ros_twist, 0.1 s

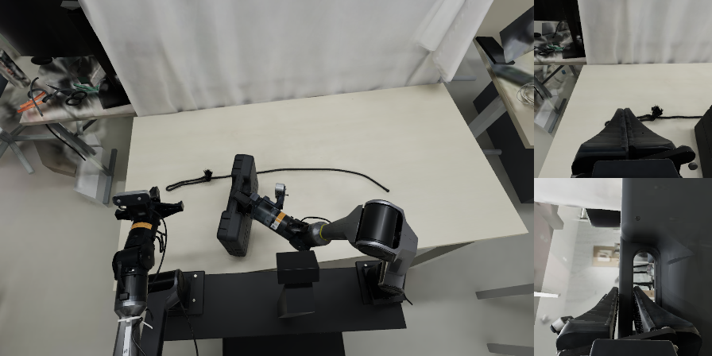R 226 106 214, 59 81 -1, 1 -1 -100, 15. L 227 322 260, 90 8 -42, 9 -100 1, 0. Camera -102 25 956, 45 -1 -89, -5 -100 -1

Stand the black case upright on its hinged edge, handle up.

right_twist: {linear: {x: 0.006, y: -0.004, z: 0.003}, angular: {x: -0.01, y: 0.04, z: -0.03}}
right_gripper: {position: 0.028}
left_twist: {linear: {x: 0.000, y: 0.000, z: 0.000}, angular: {x: 0.00, y: 0.00, z: 0.00}}
left_gripper: {position: 0.000}
